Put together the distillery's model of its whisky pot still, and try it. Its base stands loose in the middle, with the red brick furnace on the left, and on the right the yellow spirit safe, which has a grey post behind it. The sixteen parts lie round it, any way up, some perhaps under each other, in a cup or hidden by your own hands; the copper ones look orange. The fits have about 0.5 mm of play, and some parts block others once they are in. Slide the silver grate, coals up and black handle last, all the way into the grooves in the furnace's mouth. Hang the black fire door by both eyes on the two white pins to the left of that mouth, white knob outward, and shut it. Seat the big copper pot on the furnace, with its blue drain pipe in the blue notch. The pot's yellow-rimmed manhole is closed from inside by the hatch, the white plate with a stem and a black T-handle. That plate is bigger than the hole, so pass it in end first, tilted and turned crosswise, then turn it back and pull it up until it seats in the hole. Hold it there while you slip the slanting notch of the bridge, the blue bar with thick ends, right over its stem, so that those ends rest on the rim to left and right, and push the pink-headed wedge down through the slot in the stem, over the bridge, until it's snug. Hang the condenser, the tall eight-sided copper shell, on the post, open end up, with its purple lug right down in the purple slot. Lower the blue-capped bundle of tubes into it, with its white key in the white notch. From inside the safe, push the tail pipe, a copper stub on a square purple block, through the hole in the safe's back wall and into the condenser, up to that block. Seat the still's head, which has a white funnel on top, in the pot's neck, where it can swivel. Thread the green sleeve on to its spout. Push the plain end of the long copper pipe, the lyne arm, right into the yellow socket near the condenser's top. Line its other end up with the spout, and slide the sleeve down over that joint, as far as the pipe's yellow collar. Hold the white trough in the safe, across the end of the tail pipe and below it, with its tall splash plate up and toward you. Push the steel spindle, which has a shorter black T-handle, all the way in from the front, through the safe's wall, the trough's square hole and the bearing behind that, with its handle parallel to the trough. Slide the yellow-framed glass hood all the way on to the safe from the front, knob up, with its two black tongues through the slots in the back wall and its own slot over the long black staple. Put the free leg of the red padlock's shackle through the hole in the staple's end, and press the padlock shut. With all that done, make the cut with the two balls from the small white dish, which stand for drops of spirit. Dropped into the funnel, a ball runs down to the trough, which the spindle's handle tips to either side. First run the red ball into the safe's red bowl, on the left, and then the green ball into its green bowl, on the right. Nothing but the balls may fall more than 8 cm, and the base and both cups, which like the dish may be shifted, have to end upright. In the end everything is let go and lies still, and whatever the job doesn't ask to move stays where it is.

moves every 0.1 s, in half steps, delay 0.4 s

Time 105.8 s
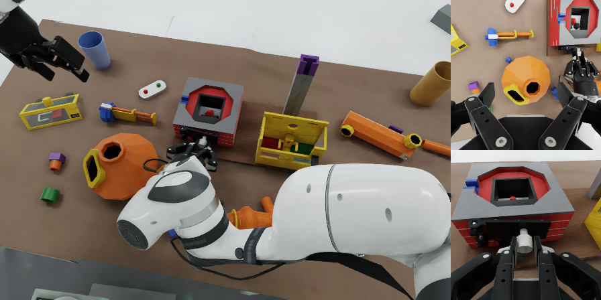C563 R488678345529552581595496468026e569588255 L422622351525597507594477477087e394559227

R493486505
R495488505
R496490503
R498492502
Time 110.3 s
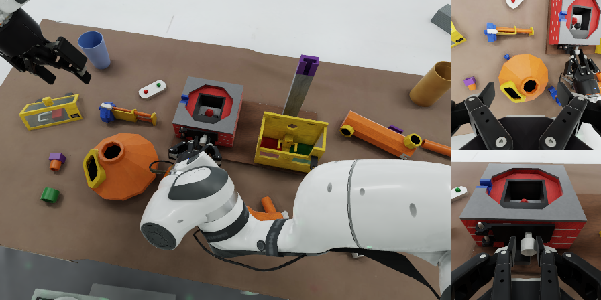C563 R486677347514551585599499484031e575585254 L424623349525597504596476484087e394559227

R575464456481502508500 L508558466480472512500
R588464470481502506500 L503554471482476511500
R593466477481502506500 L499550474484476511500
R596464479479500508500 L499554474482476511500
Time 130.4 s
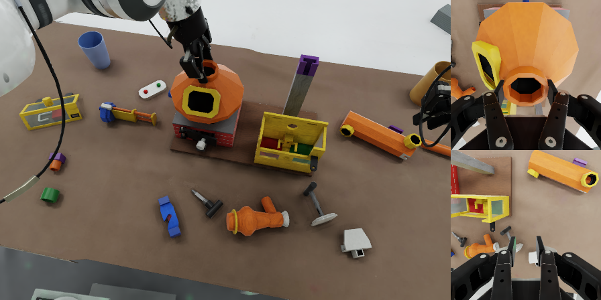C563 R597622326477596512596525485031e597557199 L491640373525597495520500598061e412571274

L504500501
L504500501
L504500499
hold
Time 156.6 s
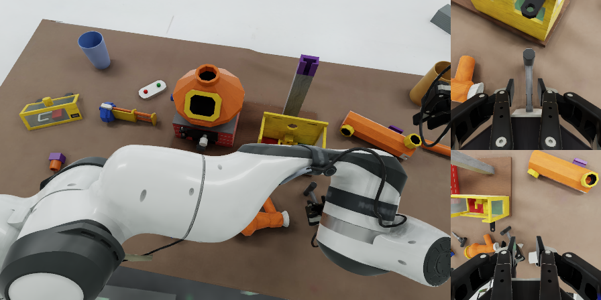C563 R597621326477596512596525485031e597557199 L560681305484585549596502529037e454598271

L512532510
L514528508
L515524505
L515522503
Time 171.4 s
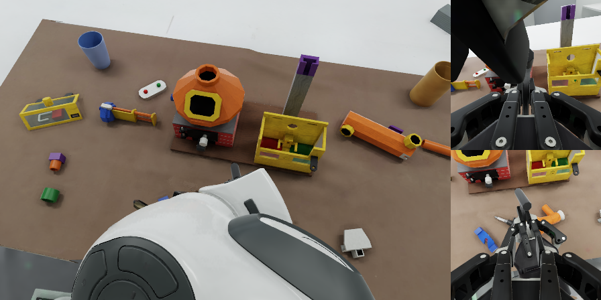C563 R502622284514590542595501468031e594557192 L506641302505527596598515490011e402561216

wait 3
R501500508491496504500
R505500517483492507500
R507502527470486514500
R505504530457482520500
R502504534451480523500
R501504536450478525500
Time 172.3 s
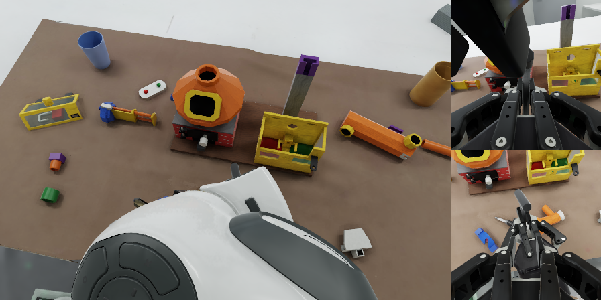C563 R503621285513590542595501468031e595557193 L506641302505527596598515490011e402561216

R499504537450478525500
R496502535450478525500
R494498536452478525500
R492496536458478524500
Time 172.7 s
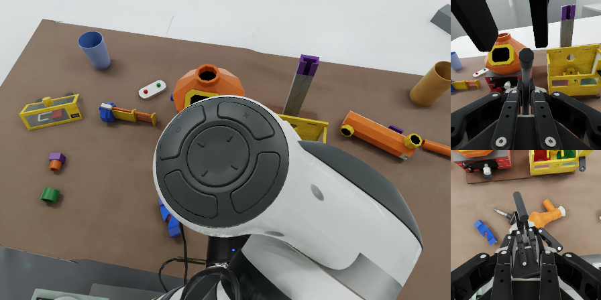C563 R506622290504597525596503473031e595557196 L506641302505527596598515490011e402561216

R489494530465482521500
R487494527471484520500
R486494521473486519500
R487494519475488519500
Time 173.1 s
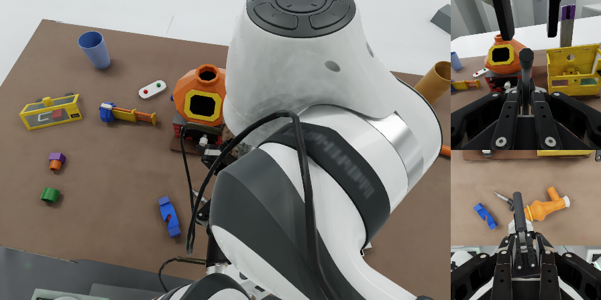C563 R509623295494600502598506480031e591557204 L506641302505527596598515490011e402561216

R489492520477488520500
R489498518479490520500
R488502514481490520500
R488500510487492517500
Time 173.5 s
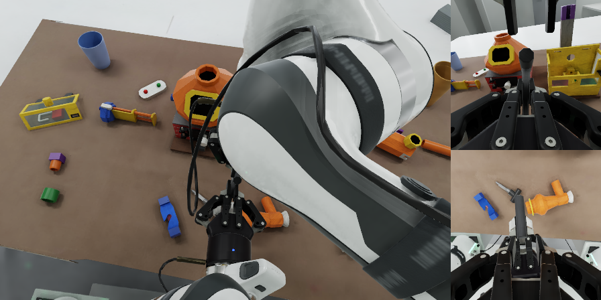C563 R509623299490599489598508485031e587559210 L506641302505527596598515490011e402561216

R487496506490494514500
R486490503494496513500
R486488501494496513500
R488488500496496513500
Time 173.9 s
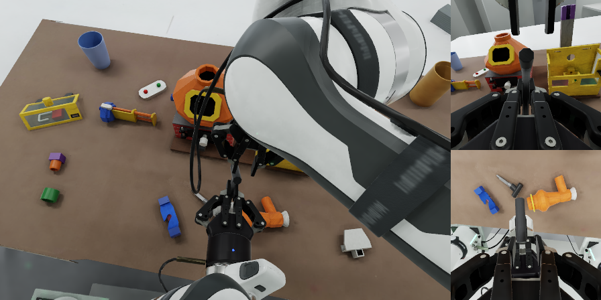C563 R510625301486597478599511487031e583560216 L505641302505527596598515490011e402561216

R488488500496496513500
R492492501496496511500
R494494501497498509500
R496498501
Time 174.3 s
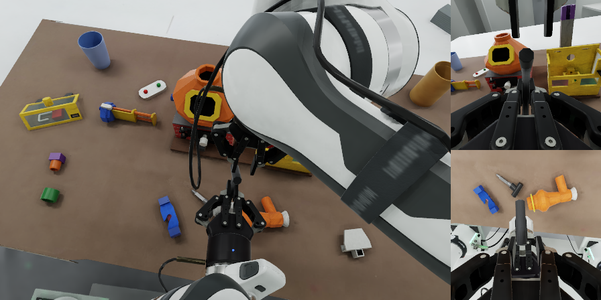C563 R509625302486596477599511488031e582561217 L505641302506527596598515490011e402561216

R496500499
R495502497
R498502498
hold
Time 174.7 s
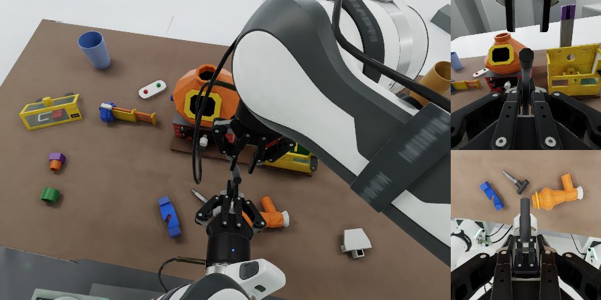C563 R509624302481595475598516489031e583561217 L505641302506527596598515490011e402561216

hold
hold
R500508500
R498514500
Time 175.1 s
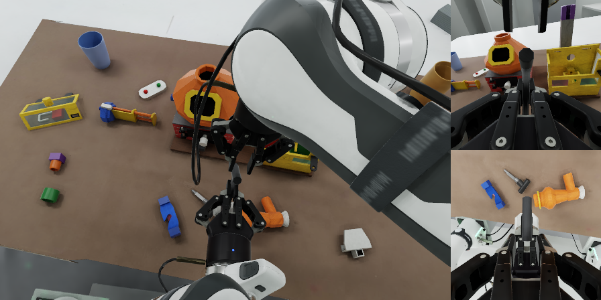C563 R508624301481595475598517490031e583561218 L505641302506527596598515490011e402561216

R498526498
R495536497
R495532495
R496532491
R496528489
R498526488
R498526488
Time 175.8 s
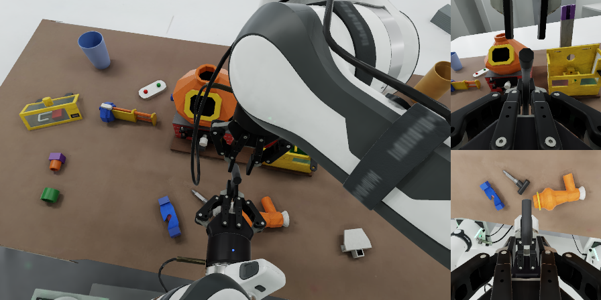C563 R508626302481595474598516489031e582561218 L505641302506527596598515490011e402561216

R498524488
R497524486
R497522486
R497518486
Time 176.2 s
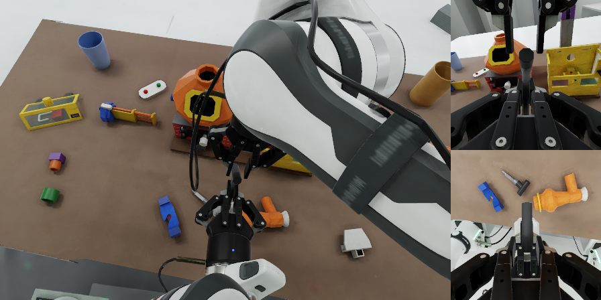C563 R507630301482595474598516489031e582561218 L505641302506527596598515490011e402561216

R500512488
R500506490
R502504489
R500504490
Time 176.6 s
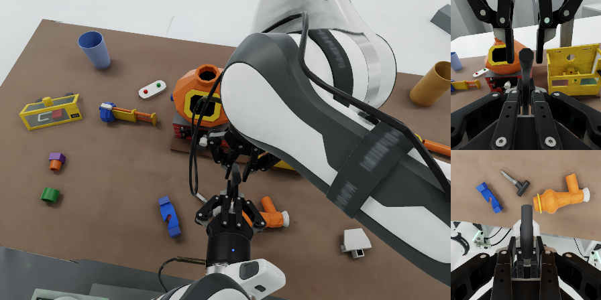C563 R506632301482595474598516489031e582561218 L505641302506527596598515490011e402561216

R502502487
R502500487
R502496489
R503496491
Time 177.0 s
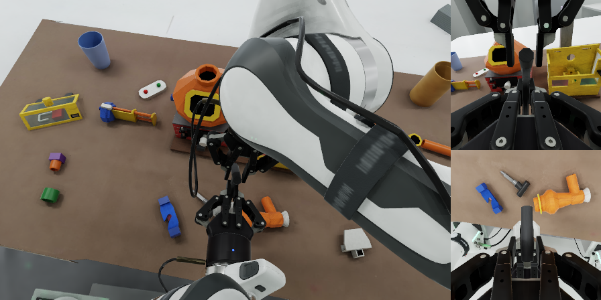C563 R506633301482595474598516489031e582561218 L505641302506527596598515490011e402561216

R501496496
hold
R501502504
R501504506
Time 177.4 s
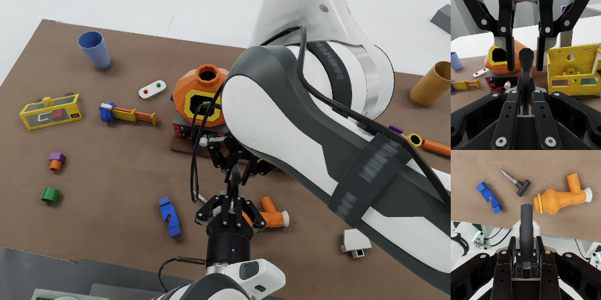C563 R506634300481595475598517489031e583561217 L505641302506527596598515490011e402561216

R501502506
R499502504
R499502504
R496502503
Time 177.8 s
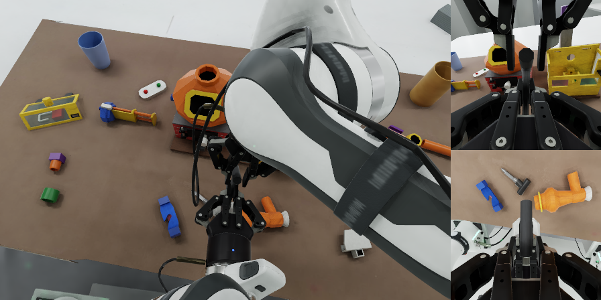C563 R506633299481595475598517489031e583560216 L505641302506527596598515490011e402561216

R499502504
R499502504
R499502504
R499502504
R499502504
R498500502
R498500502
R498498502
R498498502
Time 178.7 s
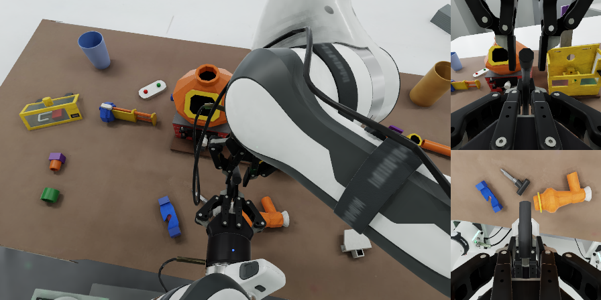C563 R507634299481595475598517489031e583560216 L505641302506527596598515490011e402561216

R498496502
R498496502500498500469
R498498502500498500469
R498498502500498500469
R500500500500498500483
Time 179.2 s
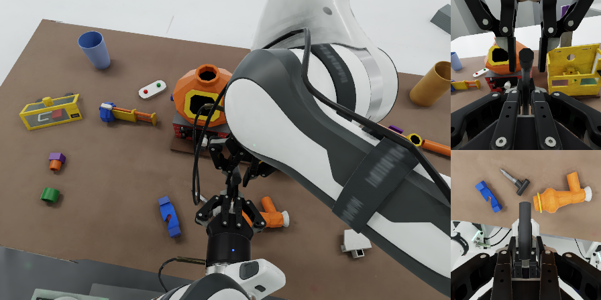C563 R507634299481595475598517489031e583560216 L505641302506527596598515490011e402561216

R500500500500498500483
R500500500500498500483
hold
hold
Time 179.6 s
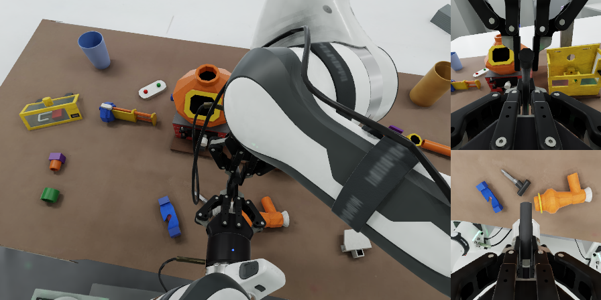C563 R506634300481595475598517489017e583560216 L505641302505527596598515490011e402561216

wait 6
L502500498500500500516
L502500498500500500516
L502500498500500500516
L502500500500500500507
hold
hold
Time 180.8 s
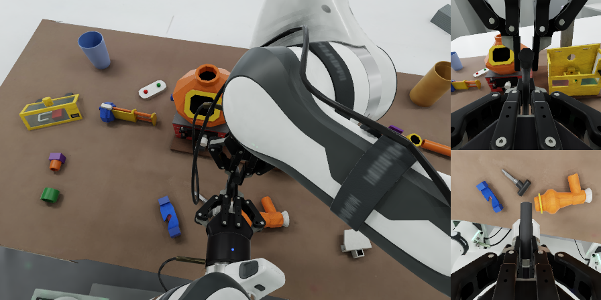C563 R506634300481595475598517490017e583560216 L505641302505527596598515490011e402561216

hold
hold
hold
hold
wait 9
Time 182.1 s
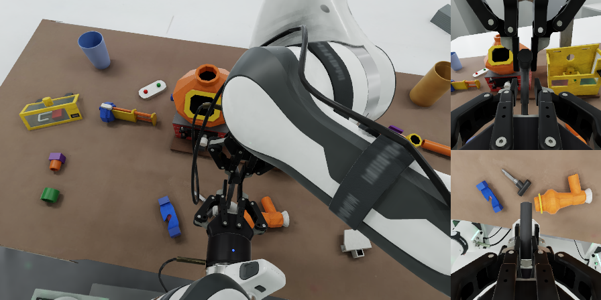C563 R506634300481595475598517491017e583560217 L506641302506527596598515490027e402561216

hold
hold
hold
hold
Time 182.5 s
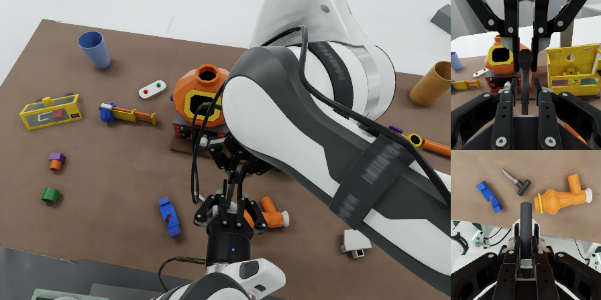C563 R506634300481595475598517490017e583560217 L506641302506527596598515490027e402561216

L498498488
L498494478
L496486456498500498500
L491478441495498497500
L484452432488500492500
L475428429483500487500
L475434452488502488500
L470422471485502484500
L463422484479502484500
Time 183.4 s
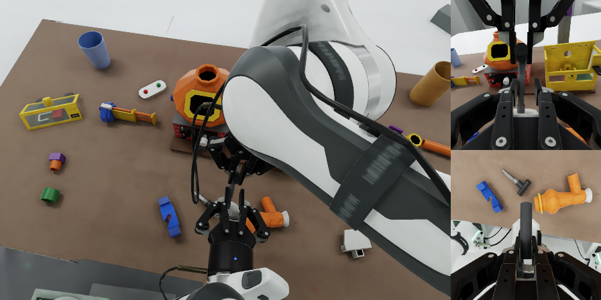C563 R506634300481595475598517490017e583560216 L506641297505530595598515490027e401561214

L458424491473502485500
L451420501470502483500
L446420504470502481500
L442422506470502481500
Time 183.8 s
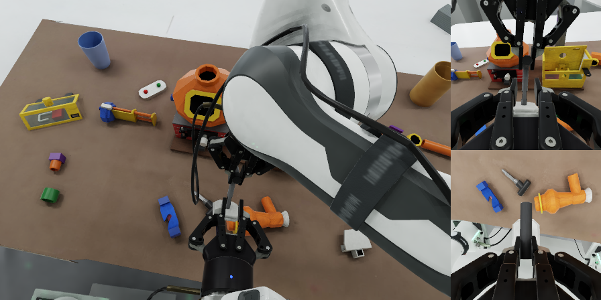C563 R506633300481595475598517490017e583560216 L505631289507537593599508489027e391563208

L456446502477502486500
L448456505477502486500
L441466511473500485500
L428466517469500485500
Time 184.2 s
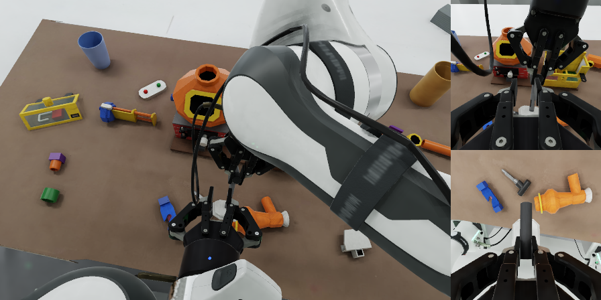C563 R506633300481595475598517490017e583560216 L500620290509548587599501490027e380566205

L441476513475500488500
L433482512475500488500
L425492512474498489500
L411496516469498487500
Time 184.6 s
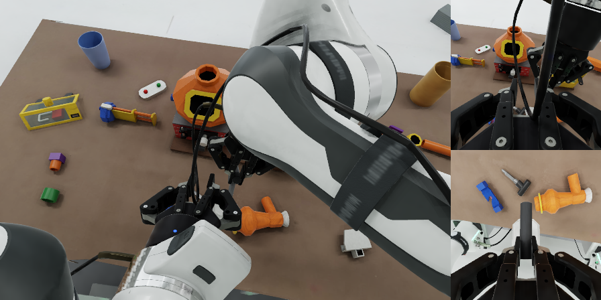C563 R506633300481595475598517490017e583560216 L492610293512558580599491491027e370569204

L425502512474500491500
R502498498 L421508510474500489500
R502496498502502498490 L416514509472498489500e440536503
R502494500 L409516515468498490500e440538503
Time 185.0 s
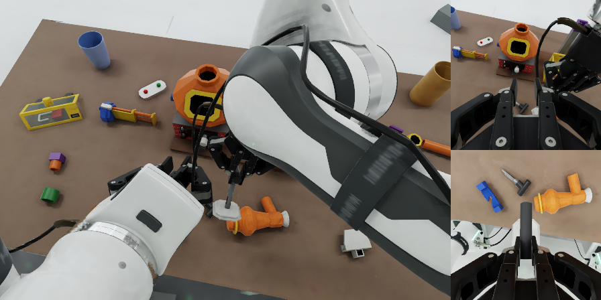C563 R506633300481595475598517490017e583560216 L483604297515566573599484494027e362572205

R502492500 L426516509472498491500
R502482502508500497490 L425518512472498491500
R503472504511500496490 L421520512470498491500
R501464506515502493490 L413520516468496490500
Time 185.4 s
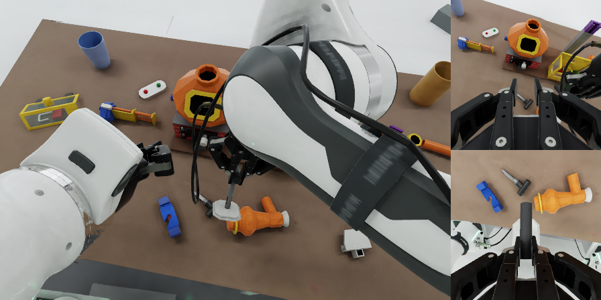C563 R506633300481595475598517490017e583560216 L471602302517574565598479499027e355575205

R501468506513502496490 L431516511472498491500
R494458513519502492490 L431516511472498491500
R492448522525504491490 L427518511470498491500
R485438527529504491490 L420520517466496492500
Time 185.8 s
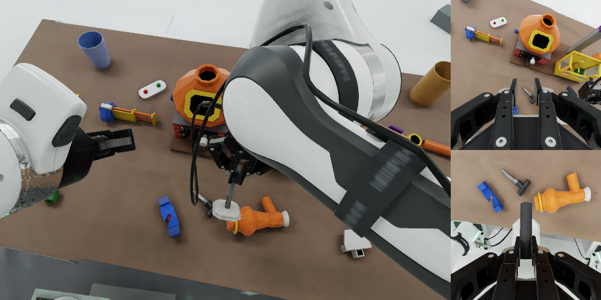C563 R506631299482596477598516489017e584560215 L460602306518581556597475504027e350579205

R482446526525502493490 L435516512472496491500
R472448534527502493490 L433520514472496491500
R464452545531504490490 L429526513470496493500
R455448555534506488490 L420530517466494492500
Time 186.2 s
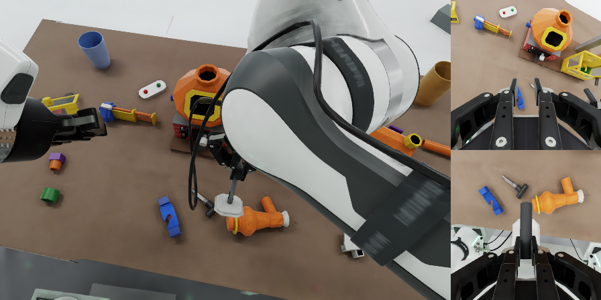C563 R507625300485598484598514489017e585559213 L448603310520587546595472510027e347581206

R459462544527504491490 L441524511472496493500
R445472555529504491490 L445532510472496493500
R432482571533504490490 L445542508471494495500
R425488579534504488490 L447548508469494496500
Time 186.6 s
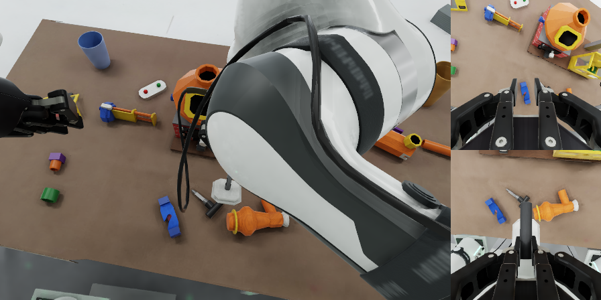C563 R505618303488599497599511488017e585559211 L437605314522591535594471517027e345583207

R414500585536506487490 L451554509469494496500
R408510588538506487490 L457558510469494496500
R415514581535504490490 L469554510473496497500e513480516
R421530579535504490490 L477552508475496498500e517478517
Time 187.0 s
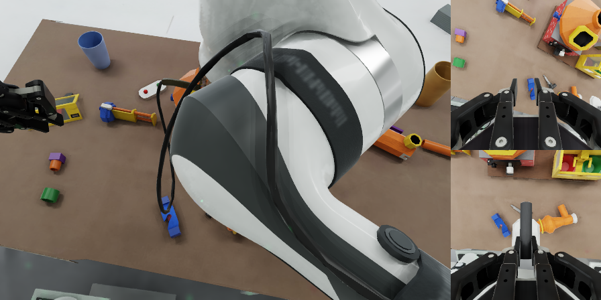C563 R500612308493599512599509487017e583559211 L427609316523594525593471524027e343583208

R429540580539506489490 L483548507478496502500
R445534565531504490490 L491538504482496503500
R456542561529504491490 L498528502486498503500
R468546561531502492490 L502520500490500502500
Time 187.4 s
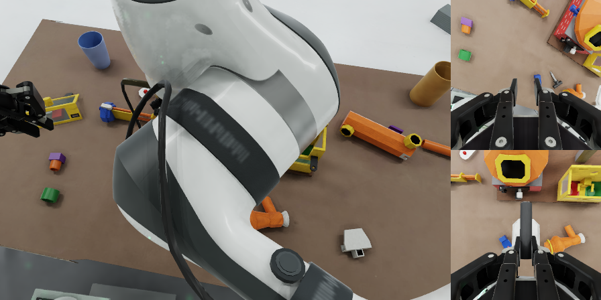C563 R490614317500596529599505485017e577561215 L420616318526595515591471530027e343584209

R477536551525502493490 L502516500490500502500
R484540548523500494490 L502514500492500499500
R490536547523500494490 L502514500492500499500
R491528540521500494490 L502512500492500501500
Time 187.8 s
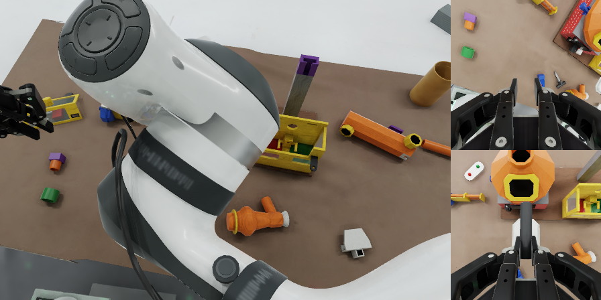C563 R485620325506590542598502482017e572564219 L418620319525596510590473533027e344582209

R493528538517500495490 L502508500
R492526536516500497490
R490522534516500497490 L502498502
R490520532512498498490 L502496502
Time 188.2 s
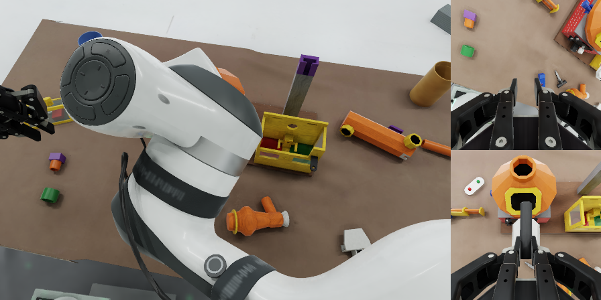C563 R484625331509585551598501480017e570565220 L418621318526596508590473534027e344581210

R489520528510498498490 L502496500
R489518528510498498490 L502496498
R488516525508498497490
R488516525508498497490
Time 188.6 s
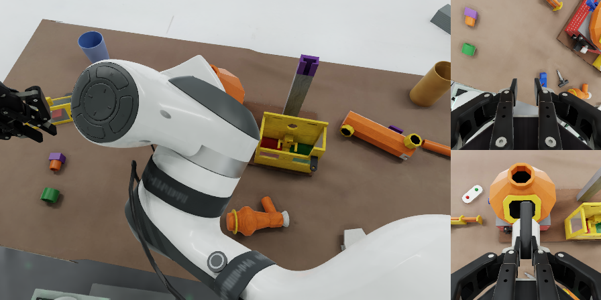C563 R485628335511582556598501479017e569565221 L418622319524597506591475534027e345580211

R486516525508498499490
R486512525508496499490
R486510521506496499490
R485508519506496499490
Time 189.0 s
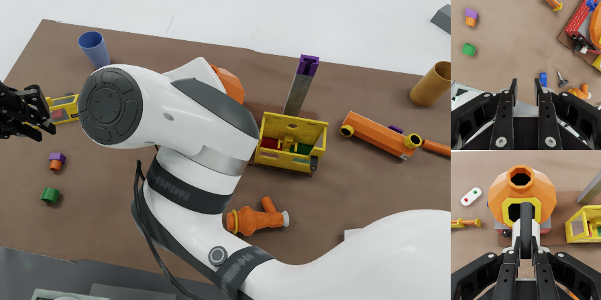C563 R486629337512582557598501479017e568566222 L418622319524597506591475534027e346580211

R487506517506496499490
R485506517506496499490
R486506515506498499490
R488506512
